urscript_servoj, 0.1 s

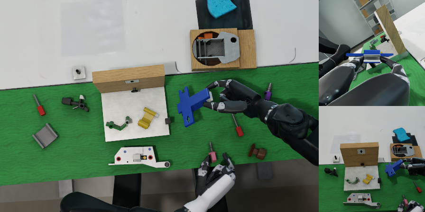R joints -51 -52 70 4 87 12 -2, 465 -101 105, -10 99 -6, 85 5 -53, 28, tips 7 94 173, 8 141 187, -6 94 121, -25 98 124, -43 98 120. L joints -37 7 -88 -17 131 -3 -48, 316 -126 26, 88 8 -47, 11 -99 3, 34, tips 4 114 163, 5 171 168, 14 113 108, 34 116 106, 51 119 104. Camera 306 23 1218, 13 -1 -99, -5 -100 0
servoj([-0.8959, -0.9001, 1.2166, 0.0657, 1.5242, 0.2012, -0.0366]) # right
rq_move(177) # right
set_thumb([0.007, 0.094, 0.173]) # right
set_index([0.008, 0.141, 0.187]) # right
set_middle([-0.006, 0.094, 0.121]) # right
set_ring([-0.025, 0.098, 0.124]) # right
set_little([-0.043, 0.098, 0.120]) # right
servoj([-0.6447, 0.1286, -1.5368, -0.2977, 2.2920, -0.0459, -0.8390]) # left
rq_move(162) # left
set_thumb([0.004, 0.114, 0.163]) # left
set_index([0.005, 0.171, 0.168]) # left
set_middle([0.014, 0.113, 0.108]) # left
set_ring([0.034, 0.116, 0.106]) # left
set_little([0.051, 0.119, 0.104]) # left

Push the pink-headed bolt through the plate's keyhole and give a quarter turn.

rq_move(255) # right
servoj([-0.6343, 0.1296, -1.5427, -0.2790, 2.2991, -0.0288, -0.8246]) # left
set_thumb([0.004, 0.115, 0.163]) # left
